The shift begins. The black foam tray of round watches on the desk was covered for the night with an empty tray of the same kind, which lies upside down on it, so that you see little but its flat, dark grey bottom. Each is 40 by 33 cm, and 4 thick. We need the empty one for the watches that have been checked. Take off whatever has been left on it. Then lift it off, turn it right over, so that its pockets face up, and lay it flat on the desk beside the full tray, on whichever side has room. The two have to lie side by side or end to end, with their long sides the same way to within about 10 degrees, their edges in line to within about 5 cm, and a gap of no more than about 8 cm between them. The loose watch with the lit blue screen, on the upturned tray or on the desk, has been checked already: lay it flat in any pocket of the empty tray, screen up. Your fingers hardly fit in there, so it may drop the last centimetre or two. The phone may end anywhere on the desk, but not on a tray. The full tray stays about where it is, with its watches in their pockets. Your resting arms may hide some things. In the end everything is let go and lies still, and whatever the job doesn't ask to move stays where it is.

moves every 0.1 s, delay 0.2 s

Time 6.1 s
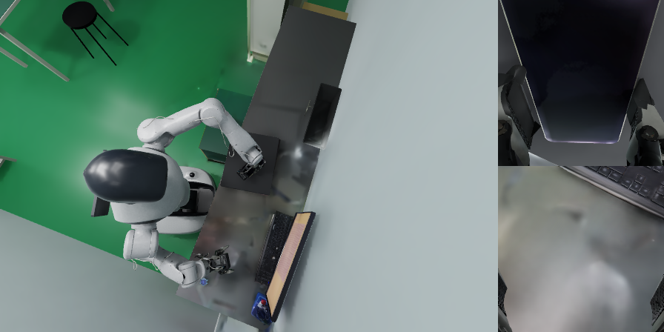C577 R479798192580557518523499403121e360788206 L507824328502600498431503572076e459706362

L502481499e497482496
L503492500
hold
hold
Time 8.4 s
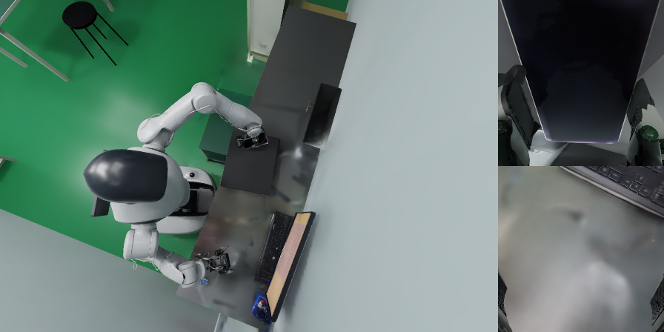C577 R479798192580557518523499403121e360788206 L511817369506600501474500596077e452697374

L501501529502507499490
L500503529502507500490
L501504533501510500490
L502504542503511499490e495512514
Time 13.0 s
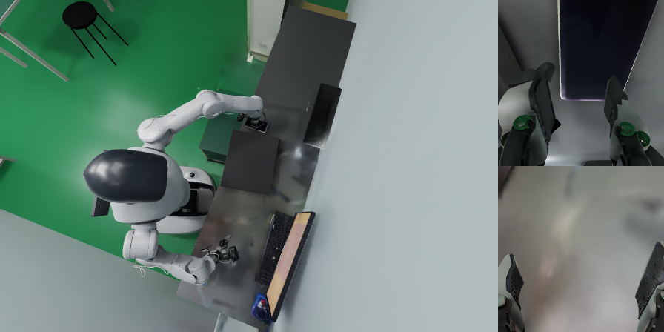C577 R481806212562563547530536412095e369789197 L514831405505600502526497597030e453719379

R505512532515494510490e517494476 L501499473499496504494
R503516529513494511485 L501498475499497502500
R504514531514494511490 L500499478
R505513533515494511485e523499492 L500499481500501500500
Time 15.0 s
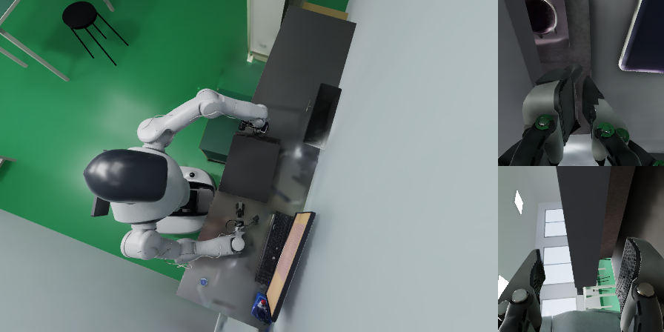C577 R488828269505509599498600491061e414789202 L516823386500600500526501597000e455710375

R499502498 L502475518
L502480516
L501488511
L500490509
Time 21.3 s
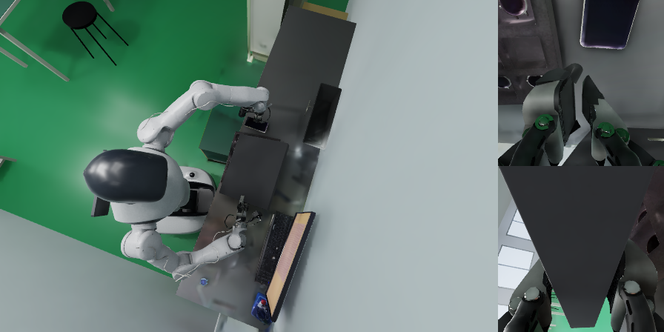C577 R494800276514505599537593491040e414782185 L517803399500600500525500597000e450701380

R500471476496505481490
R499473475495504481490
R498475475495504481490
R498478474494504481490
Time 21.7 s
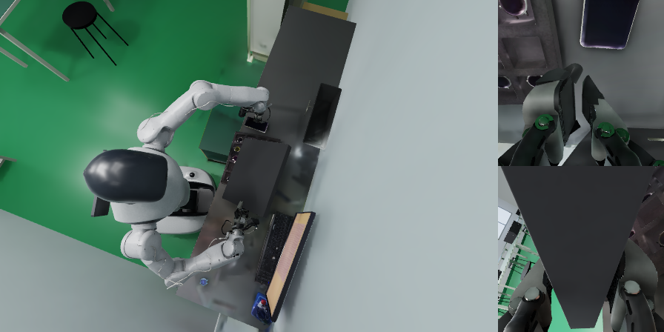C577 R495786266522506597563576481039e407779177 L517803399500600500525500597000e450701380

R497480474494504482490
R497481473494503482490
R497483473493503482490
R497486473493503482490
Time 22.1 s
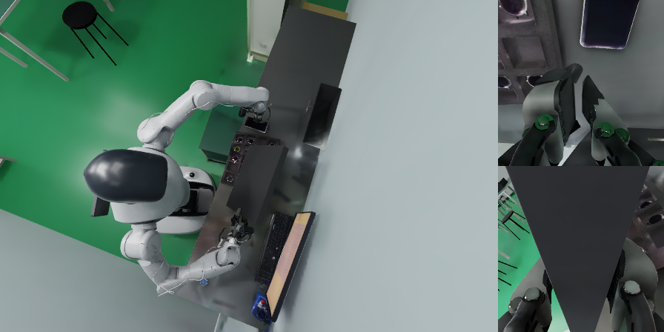C577 R494777256529506596580554472039e401774170 L517803399500600500525500597000e450701380

R496488473493503482490e482496494
R495491473493503482490e482499496
R495492473493502482490
R494496473493502483490
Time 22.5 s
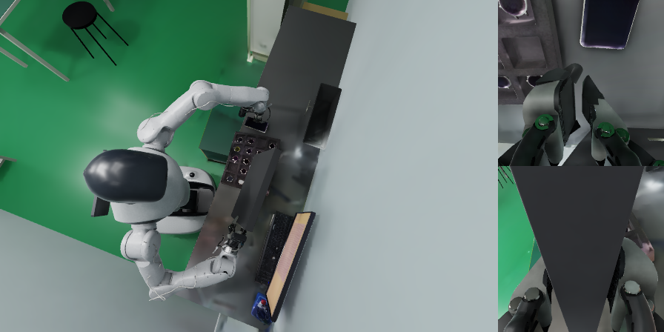C577 R492770245534507594590527465039e395772166 L517803399500600500525500597000e450701380

R495498472493502483490
R494500473493502483490
R494502473493502482490e484467474
R490509474491500483490e485467476
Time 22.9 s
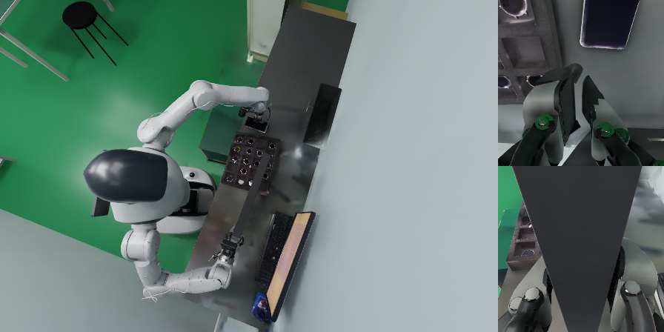C577 R490768234538508592592498462039e388771166 L517803399500600500525500597000e450701380

R490513474490500484490
R492515473491501484490
R492514474493501484490e486497500
R491516475493501484490e487488494
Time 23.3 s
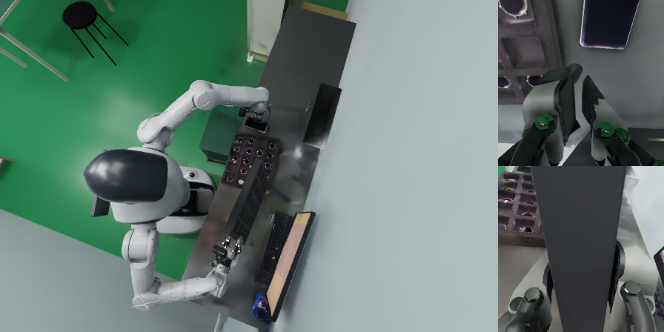C577 R486770224540509591588469464039e382763160 L517803399500600500525500597000e450701380

R490520475491500484490
R489524476491499484490
R490525477491499483490e495486493
R489527478491499483490e496489494
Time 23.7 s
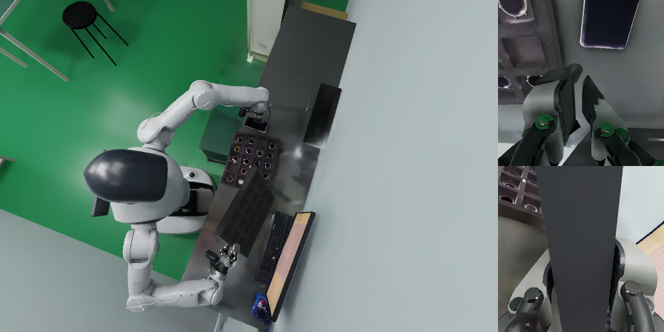C577 R482776215542509590577444469039e377760159 L517803399500600500525500597000e450701380

R487530479491498485490
R488532480491498485490
R489532481491498484490
R489533483492498484490
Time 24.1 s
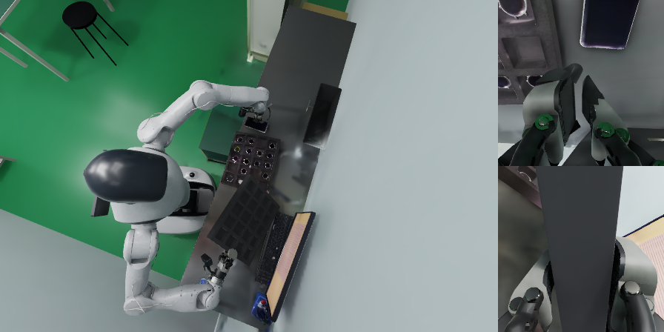C577 R478786206542509590560422480039e376758158 L517803399500600500525500597000e450701380

R489533484492498483490
R494522490495499491490
R494523491496499491490
R491530489493498486490e507505502
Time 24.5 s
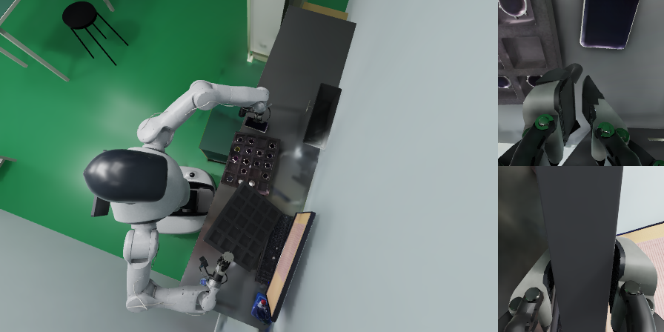C577 R473797200542510590540409492039e376761159 L517803399500600500525500597000e450701380

R494524492496499491490e506500499
R493523492495499491490
R491531490492498486490
R493524493495499491490
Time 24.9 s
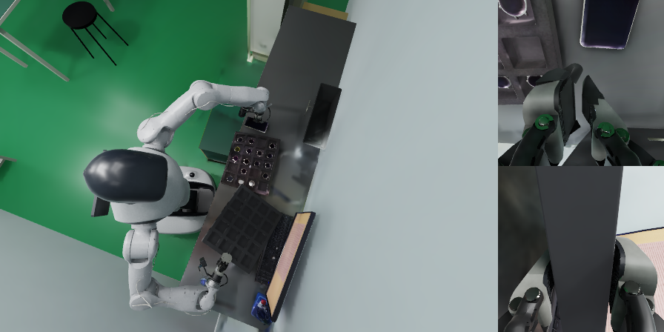C577 R471806197541510591525403499039e378763160 L517803399500600500525500597000e450701380

R495524495496499491490e510506503
R492532493493497486490e514508505
R493525494495498491490
R500515498
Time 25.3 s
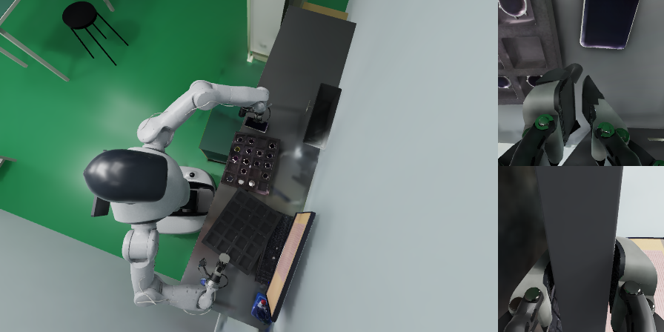C577 R467817194540510591507401508039e381767162 L517803399500600500525500597000e450701380

R500513500
R499513500e509499499
R498513500e509496496
R498511501492499503517
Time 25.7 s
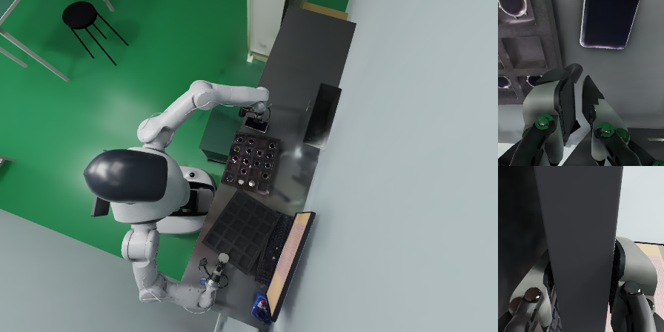C577 R467822193541509591500401510039e384769164 L517803399500600500525500597000e450701380

R499509504486499504517
R496510506483498505526
R495513506483499504514
R495514505483499504518
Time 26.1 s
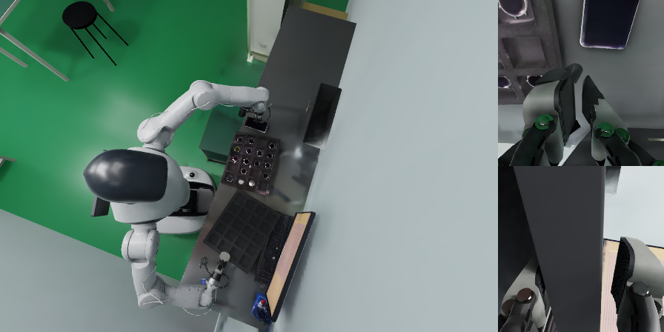C577 R468826194541522589504403522056e384764160 L517803399500600500525500597000e450701380

R495515504482498504512
R496512502481498504517
R496510501481499504512
R496507499481498504515
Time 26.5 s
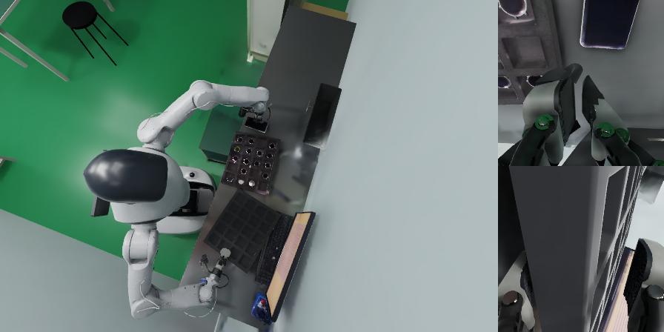C577 R468831196539546580510412546078e382754155 L517803399500600500525500597000e450701380

R495506498481498504509
R496505495481498503510
R495506494482498503506
R496503496489499502500
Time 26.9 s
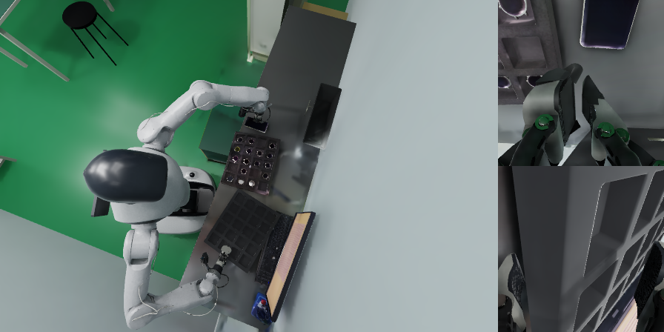C577 R468834195536568564515428568095e384743150 L517803399500600500525500597000e450701380

R496502497494499501500
R496503494496499501500
R497503493496499501500
R497503492496499501500
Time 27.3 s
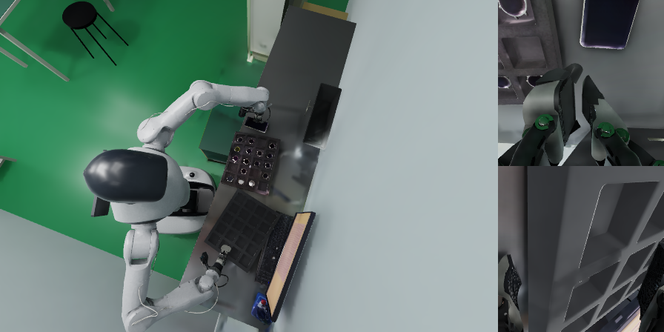C577 R467835194534577555516438577100e386736149 L517803399500600500525500597000e450701380

R497503492496500501500
R498503494497500501500
R498502497
R499501499
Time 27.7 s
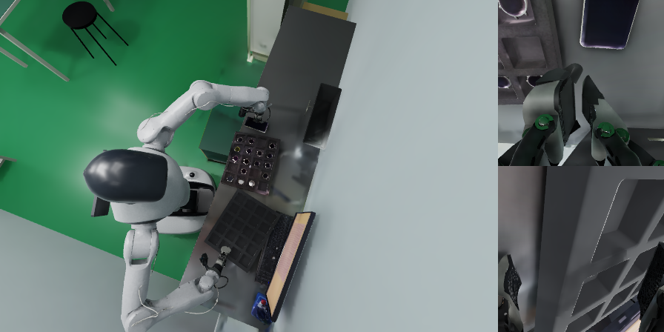C577 R467836191533580551516442580100e387734148 L517803399500600500525500597000e450701380

hold
R499501499
R499501498
R499501499
R499501499
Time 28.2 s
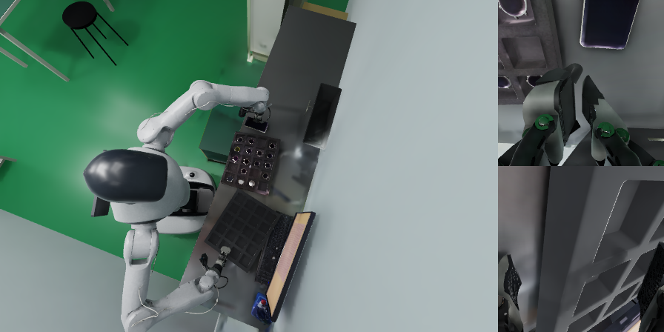C577 R467836191532580551517442580100e388733148 L517803399500600500525500597000e450701380

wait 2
R499489500
R500477501499501501500
R499471506492502506500
R500471512487504510500
R506477526488504510489
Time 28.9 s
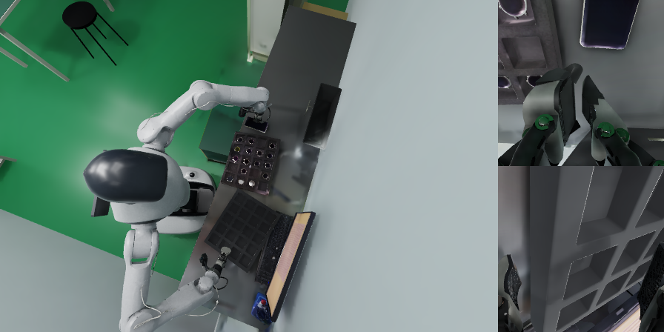C577 R467830191533581548520444580100e394723148 L517803399500600500525500597000e450701380

R512486535489504508489
R506494528495503505492
R503499528495503506486
R506501530490506509487
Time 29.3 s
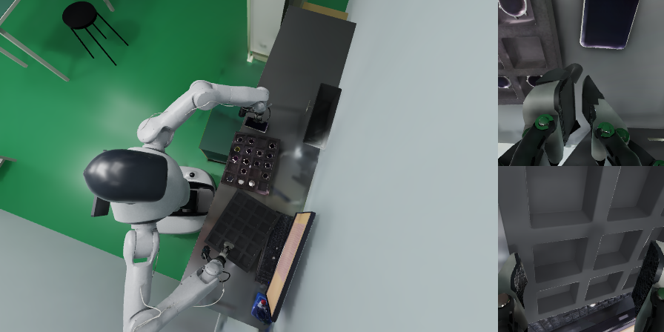C577 R470823199524592531533462587090e402714150 L517803399500600500525500597000e450701380

R505500527494501506492
R503502527493500506485
R506502527491505508486
R507499526493501505491
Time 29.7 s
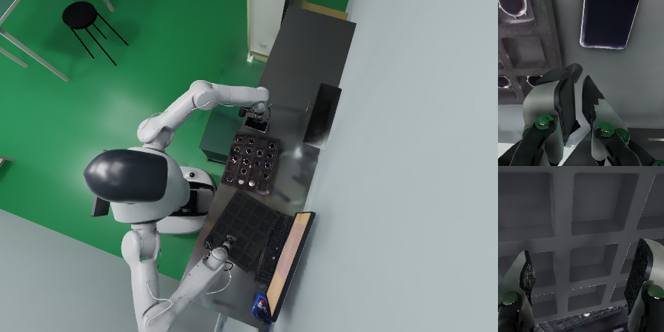C577 R472823209517596521542474587074e417712155 L517803399500600500525500597000e450701380

R505501521494501505486
R504502518494503505488e533490528
R506501519495502504492e531487530
R505500513495501503500
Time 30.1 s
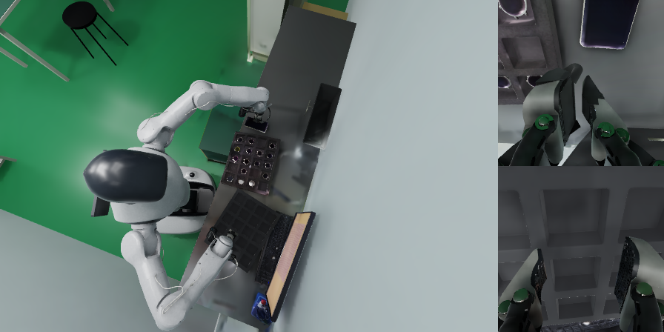C577 R474823217509599510549487586056e431710163 L517803399500600500525500597000e450701380

R505500509496500502500
R503500509497500502493e515490521
R502500508498501502493e515487523
R504500505497501501500
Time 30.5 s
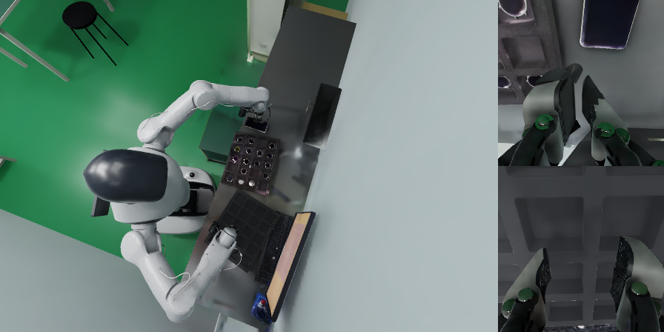C577 R476824223504600505552494585050e440707172 L517803399500600500525500597000e450701380

R504500504497501501500
R502500505498501502500
R502500507e510490520
R502500505499500501500e509487522
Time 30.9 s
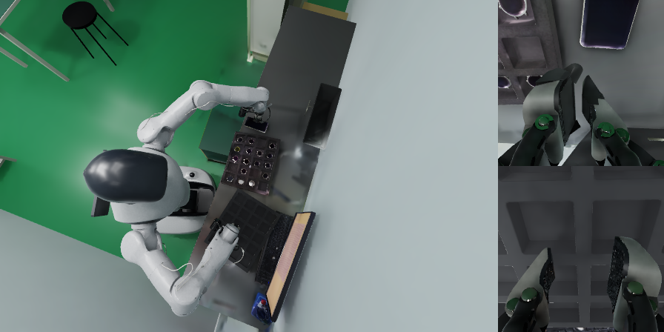C577 R477824225502600501553498585045e444704179 L517803399500600500525500597000e450701380

R502499500
hold
hold
hold
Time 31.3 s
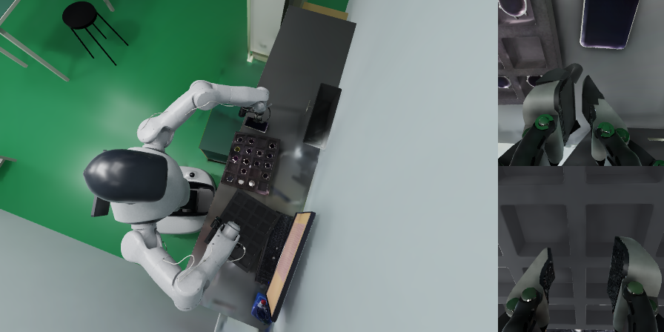C577 R477824226500600500553500585045e447702184 L517803399500600500525500597000e450701380

hold
R502509498498500497500
R504518495497500494500
R499523496498500496500
R497522497499500498500
R498517498e507509507
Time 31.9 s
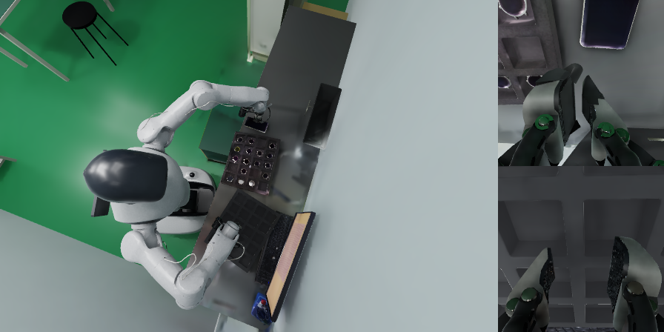C577 R479828225506600498554499584045e448703185 L517803399500600500525500597000e450701380

R498512499e505506507
R499506500
R499503500
R499501500499500500460
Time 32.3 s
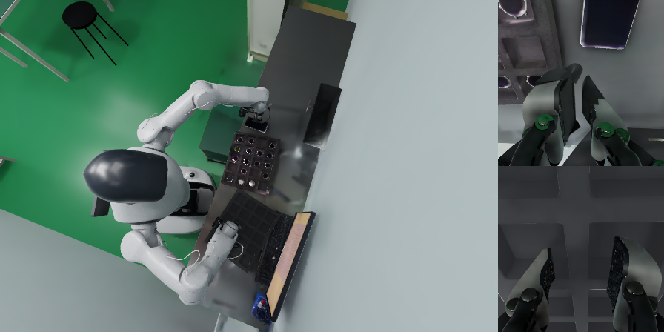C577 R479834225508600497554498584045e450707187 L517803399500600500525500597000e450701380

R499501500499500500460
R499501500500500500469
R499501501500500500485
R499501500500500500484
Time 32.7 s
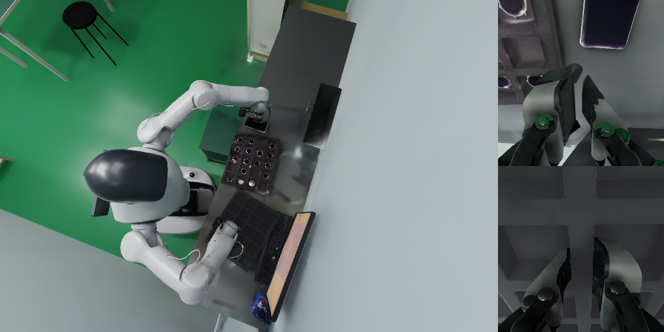C577 R479834224508600496554499584016e450707187 L517803399500600500525500597000e450701380

R499500500500500500484
R499490500501500501490
R498480499501500502490
R501468497502500504490
R503461497503500506490
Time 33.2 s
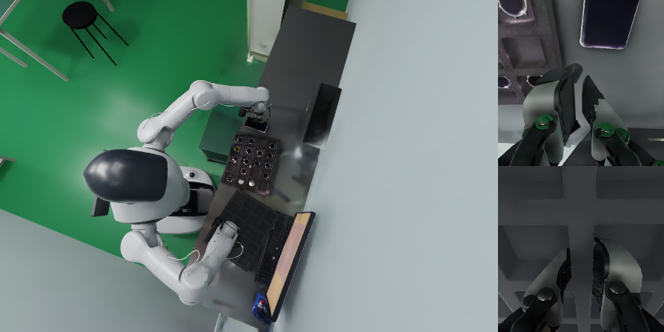C577 R478832225506600497554499584017e449705186 L517803399500600500525500597000e450701380

R506474497
R506489498
R502498499
R501499499
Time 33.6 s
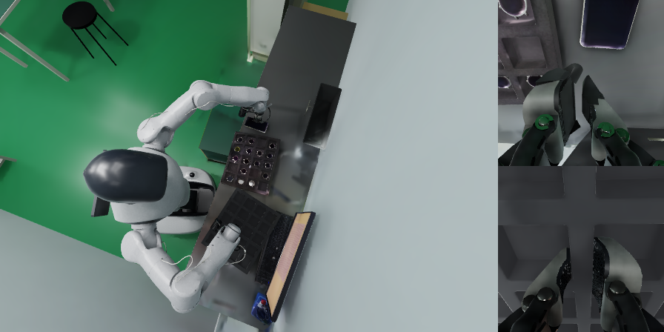C577 R478822224500600500553500584017e445698184 L517803399500600500525500597000e450701380

R501499499
R501499499
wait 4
R490500503500493500490
R480500506500486499490
R473501509500483500490
R473501509500482501490
R480512507500486501490e506500511
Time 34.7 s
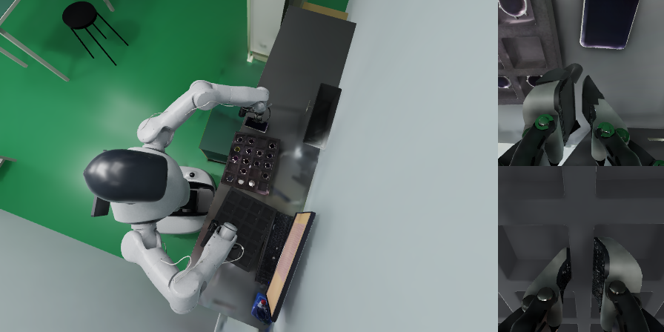C577 R473821225501600500542500591017e445697184 L517803399500600500525500597000e450701380

R487521505500491500490e510509511
R490522502500494500490
R493519501500497501490
R498517500
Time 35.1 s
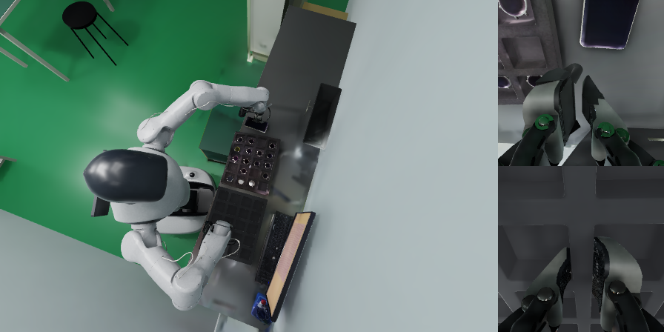C577 R466826228501600500526500597017e447698187 L517803399500600500525500597000e450701380

R500515500
R500512501
R500508501
R500507501
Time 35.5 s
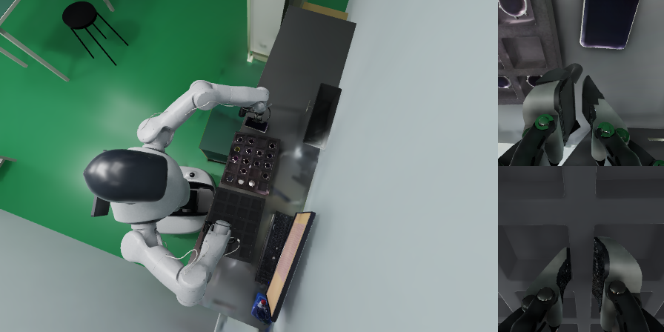C577 R465832228501600500525500597017e449702188 L517803399500600500525500597000e450701380

R501507501
R500507501
R500505500
R500505501
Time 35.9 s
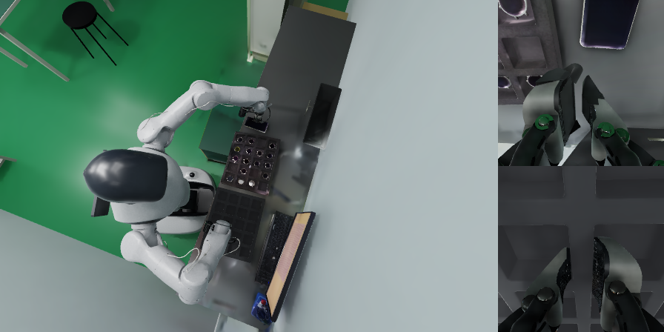C577 R465835228501600500525500597017e450705189 L517803399500600500525500597000e450701380

R501505500
R500504501
hold
R500501501500500500525
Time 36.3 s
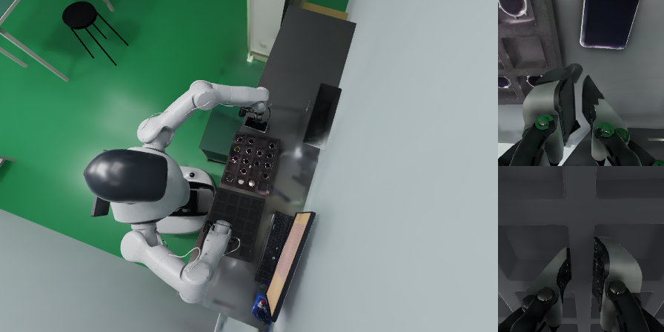C577 R465836228501600500525500597017e451706189 L517803399500600500525500597000e450701380

R501500501500500500525
R501500501500500500520
R500501501
hold
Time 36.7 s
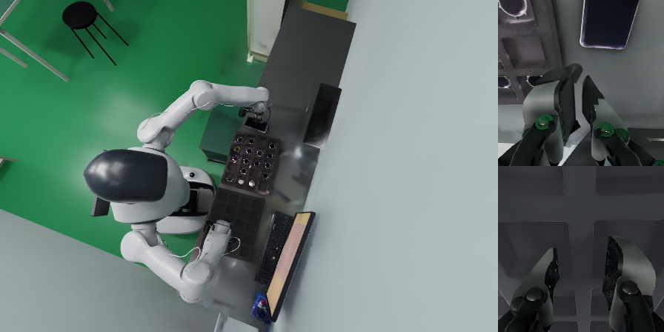C577 R465837228501600500525500597038e451706189 L517803399500600500525500597000e450701380

hold
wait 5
R499485498
R498471495
R495473483501500501500
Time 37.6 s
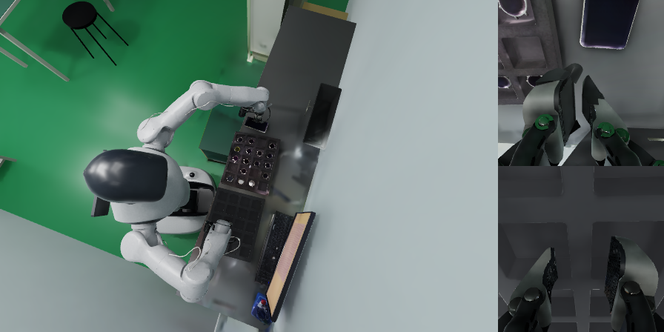C577 R465836228500600500525500597040e450705189 L517803399500600500525500597000e450701380

R491482471
R488487465500500502500
R492491479
R493497478
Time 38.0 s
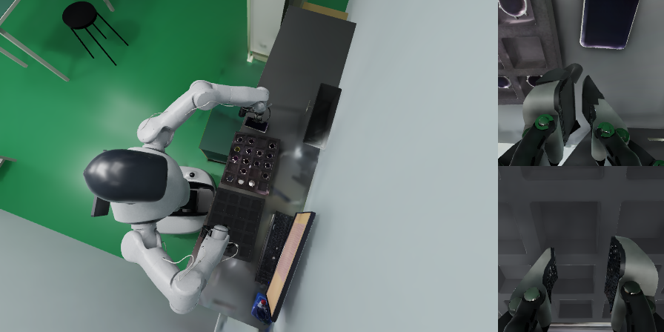C577 R462828221499600501524500597040e444698183 L517803399500600500525500597000e450701380

R489500471501500501500
R485501464501500503500
R491500475
R491500475500501501508e486498485
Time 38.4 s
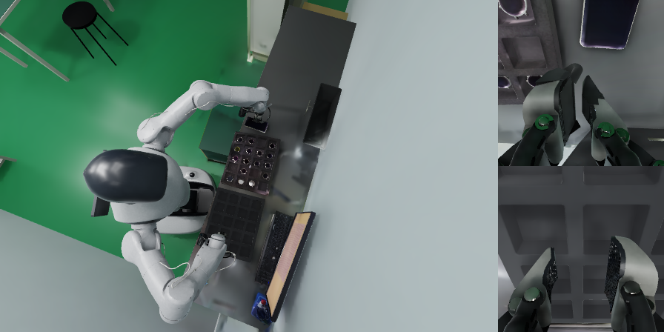C577 R458827210497600501523500597040e439694178 L517803399500600500525500597000e450701380

R488500470500500501508e483498484
R485501465500501502505
R490500476
R492500475500500501506
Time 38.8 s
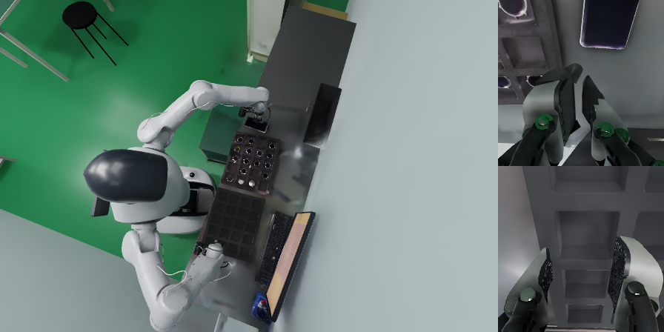C577 R454827199494600501522500597047e433693173 L517803399500600500525500597000e450701380

R490500470501499502506
R487501463
R492501474
R491501475500501501507
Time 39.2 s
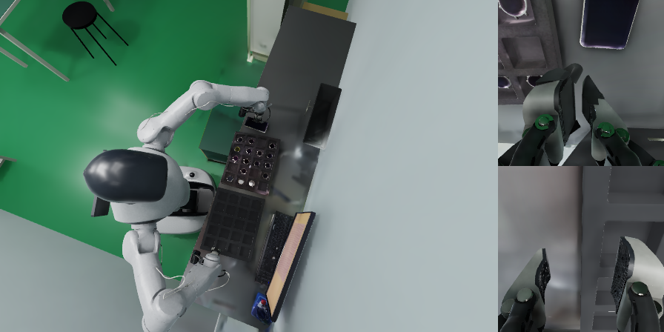C577 R449827188492600502521499598053e429691170 L517803399500600500525500597000e450701380

R489500470501500502506
R486501463
R491501474499500501500
R490501475500500502507
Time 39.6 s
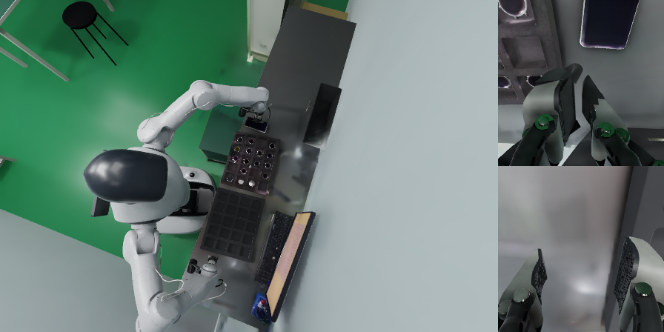C577 R445828177490599503521499598058e425690168 L517803399500600500525500597000e450701380

R489500470501500502507
R486501463499501502505
R491501475
R491501478500500501500e492503493
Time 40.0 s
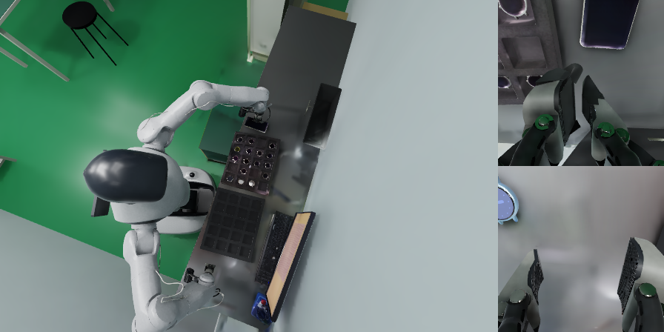C577 R440828165487599503521499598065e423690166 L517803399500600500525500597000e450701380

R491500477e492503493
R491501477500500501500
R493501482
R494501485500500501500
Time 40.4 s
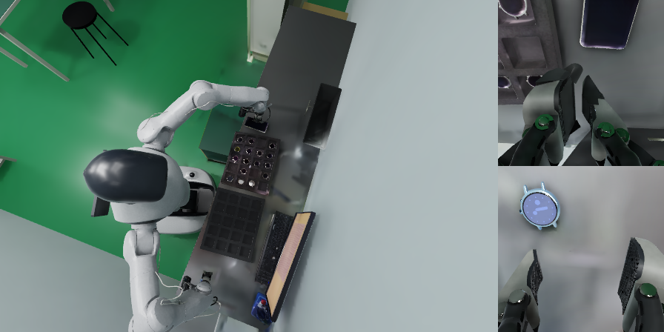C577 R437828156486599503521500598065e421691164 L517803399500600500525500597000e450701380

R494501491
R495501493
R495501493
R496500492500500501500
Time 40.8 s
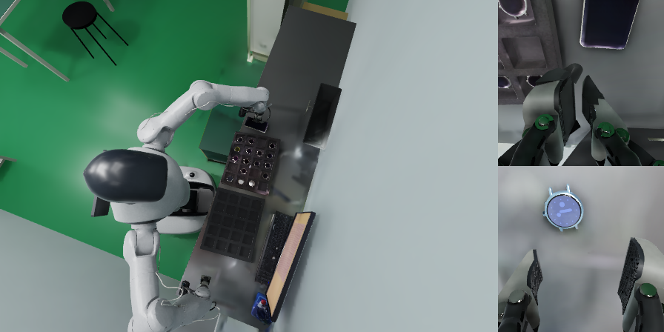C577 R435828151485599503520500598065e420692164 L517803399500600500525500597000e450701380

R496500493
R496501494
R495501494
R496501494
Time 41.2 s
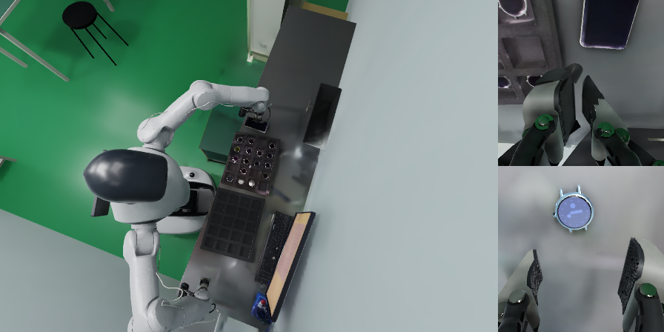C577 R434828149485599503520500598065e420692163 L517803399500600500525500597000e450701380

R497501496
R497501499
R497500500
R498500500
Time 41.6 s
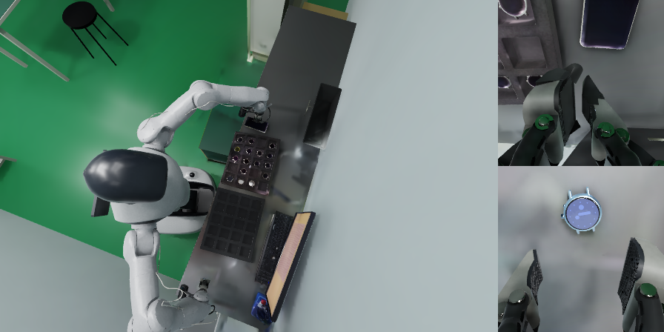C577 R434828147485599503520500598065e420693163 L517803399500600500525500597000e450701380

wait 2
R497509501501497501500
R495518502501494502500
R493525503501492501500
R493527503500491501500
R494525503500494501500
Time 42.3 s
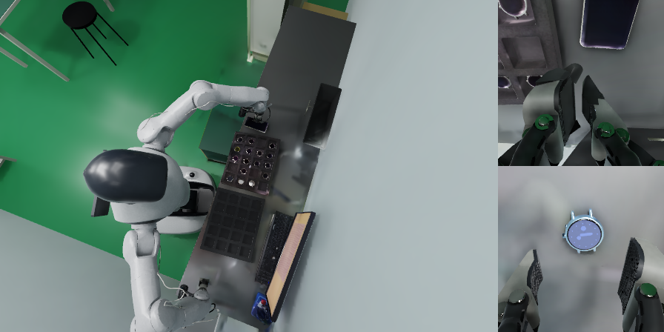C577 R432833147483599503514499599065e421696162 L517803399500600500525500597000e450701380

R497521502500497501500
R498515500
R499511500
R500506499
